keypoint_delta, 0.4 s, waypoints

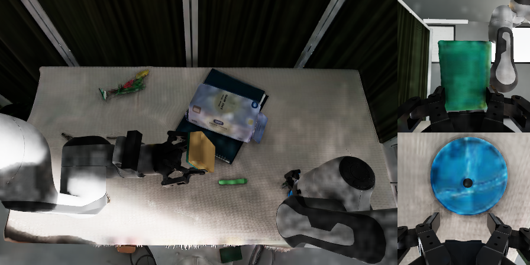R 284 834 125, -7 100 0, 17 1 -99, 70. L 14 603 185, 93 -36 -6, -7 -1 -100, 52. Camera 857, 1 93 38, 100 -1 0

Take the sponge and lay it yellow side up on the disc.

R503434507455491511455494481 L531500499506503547498502468
